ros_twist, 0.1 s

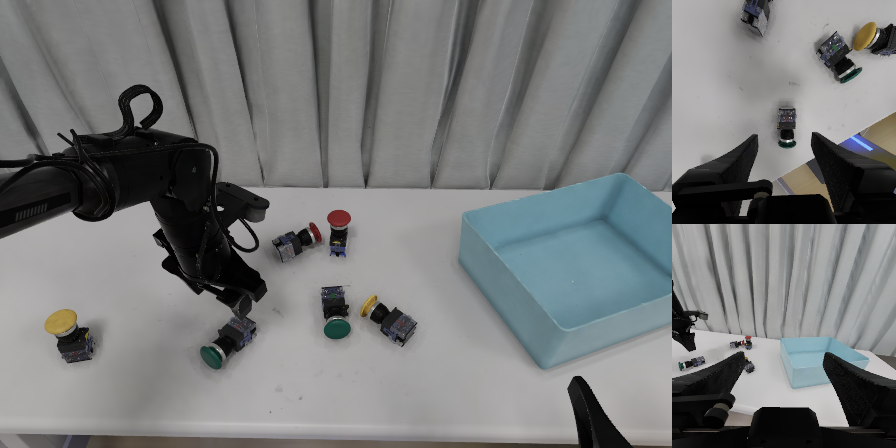R 182 -275 223, 99 12 -2, 12 -99 6, 101. L 380 116 98, 9 -5 -99, -56 -83 -1, 66. Camera -13 -28 569, 75 0 -67, -1 -100 0

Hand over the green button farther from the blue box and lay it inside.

right_twist: {linear: {x: 0.000, y: 0.000, z: 0.000}, angular: {x: 0.00, y: 0.00, z: 0.00}}
right_gripper: {position: 0.101}
left_twist: {linear: {x: 0.011, y: -0.028, z: -0.066}, angular: {x: 0.09, y: 0.14, z: -0.04}}
left_gripper: {position: 0.066}
